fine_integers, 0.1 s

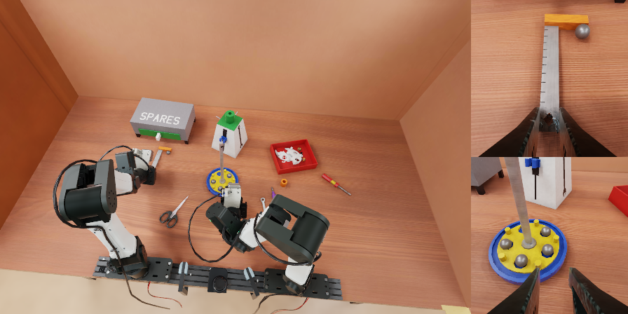R 270 -20 68, 91 7 -41, 8 -100 1, 27. L 364 316 23, 69 -4 -73, -6 -100 0, 17. Camera -132 -47 920, 55 3 -83, 9 -100 2
27019,-1987,6831,-26102,-1194,-16823,2720,36443,31618,2279,28965,-884,11511,1728

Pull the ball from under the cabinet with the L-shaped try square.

27036,-1987,6860,-26092,-1188,-16824,2697,35609,32037,2273,28946,-924,11518,255
